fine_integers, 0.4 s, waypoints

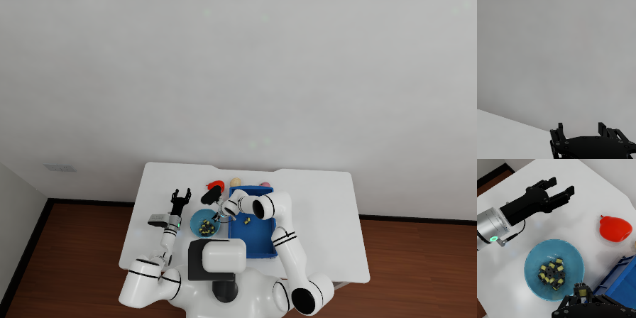R 358 87 170, 20 26 -94, 78 -62 -1, 14. L 473 277 153, 100 -7 -6, -4 -93 36, 62. Camera -112 -36 1417, 53 4 -84, 8 -100 1
35769,8694,16987,-26619,-12825,-4404,1438,47323,27730,15334,20686,3202,19222,6200

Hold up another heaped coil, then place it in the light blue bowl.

35626,11483,11453,-25863,-13208,-5191,0,47323,27730,15334,20686,3202,19222,6200
